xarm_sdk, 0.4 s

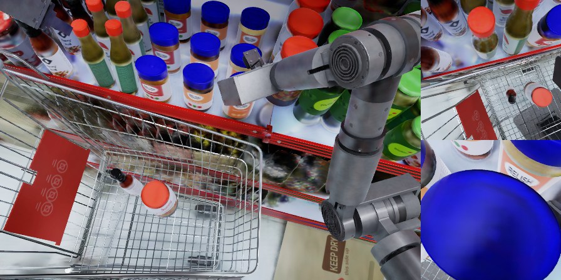R 589 -177 99, 54 15 -83, 28 -96 1, 65. L 648 157 235, 39 -26 -89, -59 -81 -2, 80. Camera 255 -39 562, 42 -11 -90, -13 -99 6
right.set_servo_cartesian([589.1, -177.0, 98.7, 179.3, -34.0, 17.0])
right.set_gripper_position(690)
left.set_servo_cartesian([647.9, 157.3, 234.8, -178.9, -27.7, -36.5])
left.set_gripper_position(847)

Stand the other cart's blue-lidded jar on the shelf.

right.set_servo_cartesian([589.2, -176.1, 95.2, 179.2, -34.0, 17.0])
right.set_gripper_position(846)
left.set_servo_cartesian([648.0, 157.2, 234.5, -178.9, -27.7, -36.5])
left.set_gripper_position(843)
